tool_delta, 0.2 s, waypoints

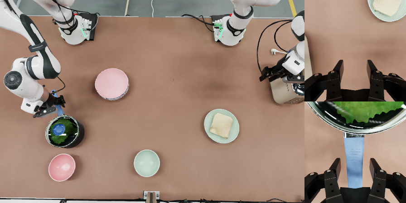R -524 971 305, 0 100 0, -92 0 -40, 55. L 565 813 402, -12 99 -2, -99 -12 0, 46. Camera 1055, 0 94 33, 100 0 0

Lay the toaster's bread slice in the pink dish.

R495501444500500502501 L503423462489498501499
